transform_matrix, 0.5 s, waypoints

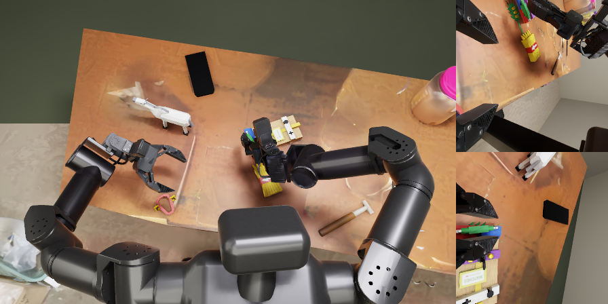R 491 -35 101, 66 25 -71, 35 -94 0, 32. L 331 192 129, -30 -81 -50, -94 35 0, 99. Camera 13 58 1315, 32 -1 -95, -1 -100 1
right matrix: 0.666 0.347 0.661 0.491 0.243 -0.938 0.247 -0.035 0.705 -0.003 -0.709 0.101; gripper: 0.032
left matrix: -0.175 -0.937 -0.301 0.331 -0.473 0.348 -0.809 0.192 0.863 0.001 -0.505 0.129; gripper: 0.099

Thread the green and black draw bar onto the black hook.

right matrix: 0.651 0.396 0.648 0.493 0.277 -0.918 0.282 -0.037 0.707 -0.004 -0.707 0.096; gripper: 0.030
left matrix: -0.177 -0.937 -0.301 0.331 -0.469 0.349 -0.811 0.192 0.865 -0.003 -0.502 0.129; gripper: 0.100
